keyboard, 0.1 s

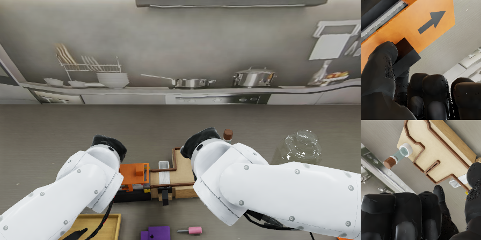R 55 496 373, 3 100 1, 8 1 -100, 44, tips -27 -126 178, -29 -186 179, -13 -137 112, 2 -131 102, 13 -132 90. L -172 585 429, 1 100 1, -13 -1 99, 12, tips 7 135 181, 3 165 177, 2 139 117, 13 138 107, 27 128 86. Camera 682, 1 68 73, 100 -1 0

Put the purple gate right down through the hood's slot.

R> a11 f3 s6 x4 L> x12
